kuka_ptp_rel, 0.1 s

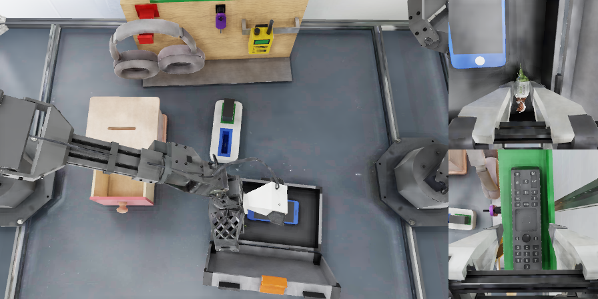R joints -50 30 -49 22 86 -46, 367 -37 298, 0 51 -86, 100 2 1, 55. L joints -5 32 -2 -19 49 10, -98 -33 25, -29 -18 -94, -96 8 28, 18. Camera -163 -9 792, 30 -1 -96, 0 -100 1

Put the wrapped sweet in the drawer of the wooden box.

R: PTP_REL {A1 0.80, A2 -2.53, A3 4.13, A4 -1.20, A5 -3.92, A6 1.98}
R: GRIP(56.0)
L: PTP_REL {A1 0.56, A2 -1.96, A3 0.41, A4 0.31, A5 1.46, A6 -0.07}
L: GRIP(10.3)
